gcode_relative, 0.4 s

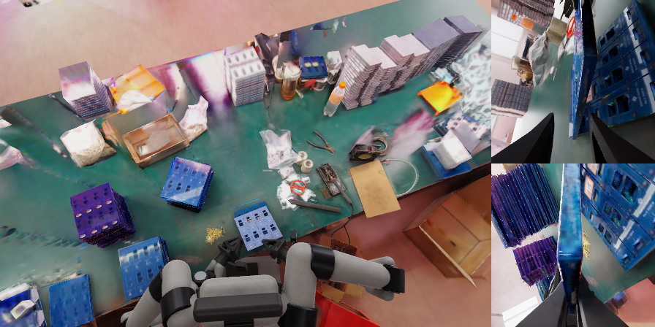R 199 -106 104, 55 73 -40, -44 -15 -88, 6. L 215 -1 85, 70 -67 -24, -46 -17 -87, 29. Camera 48 -16 1354, 38 -2 -92, -5 -100 0

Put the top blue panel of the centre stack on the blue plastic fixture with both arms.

T1 G91 G1 X-10.3 Y-1.6 Z-26.1 A3.2 B-8.5 C-0.1 S0.0
T2 G91 G1 X-1.6 Y9.4 Z46.7 A0.2 B7.3 C-1.9 S25.4
